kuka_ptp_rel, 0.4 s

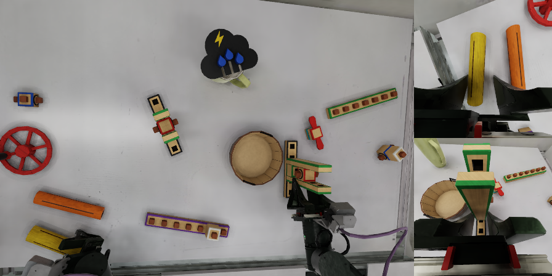R joints 45 81 21 36 41 15, 309 -148 80, 95 2 -32, 3 -100 2, 31. L joints 6 42 12 -29 -41 -49, 143 417 27, 29 71 -64, 93 -38 0, 61. Camera 449 208 702, -5 -17 -98, 4 -99 16

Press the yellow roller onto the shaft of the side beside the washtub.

R: PTP_REL {A1 1.12, A2 1.58, A3 0.97, A4 0.37, A5 0.62, A6 0.34}
R: GRIP(19.6)
L: PTP_REL {A1 0.07, A2 -0.11, A3 0.00, A4 0.07, A5 0.16, A6 0.22}
L: GRIP(26.4)
